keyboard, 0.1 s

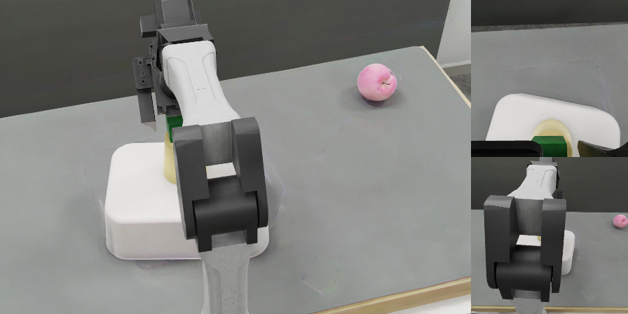R -92 779 882, -14 81 57, 98 2 21, 74. Camera 971, 0 70 72, 100 0 0

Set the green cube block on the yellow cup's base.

> d2 r13 s6 i1
